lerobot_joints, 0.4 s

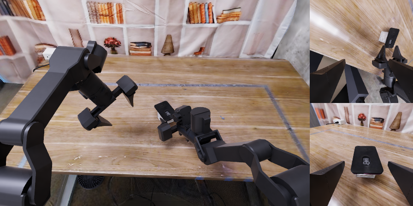R joints 20 123 61 41 -10 -4, 511 -30 71, 81 48 -34, 51 -86 0, 86. L joints -6 117 117 -78 20 -46, 422 144 187, 15 -36 -92, 58 -72 37, 86. Camera 50 28 644, 68 1 -73, 2 -100 0
{"right_j1.pos": 20.3, "right_j2.pos": 122.9, "right_j3.pos": 61.2, "right_j4.pos": 41.3, "right_j5.pos": -9.8, "right_j6.pos": -3.7, "right_grip.pos": 100, "left_j1.pos": -6.2, "left_j2.pos": 117.2, "left_j3.pos": 117.0, "left_j4.pos": -78.3, "left_j5.pos": 19.6, "left_j6.pos": -46.1, "left_grip.pos": 100}

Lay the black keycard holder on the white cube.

{"right_j1.pos": 20.0, "right_j2.pos": 117.6, "right_j3.pos": 57.8, "right_j4.pos": 39.5, "right_j5.pos": -10.1, "right_j6.pos": -3.9, "right_grip.pos": 100, "left_j1.pos": -6.2, "left_j2.pos": 117.2, "left_j3.pos": 117.0, "left_j4.pos": -78.3, "left_j5.pos": 19.6, "left_j6.pos": -46.1, "left_grip.pos": 100}
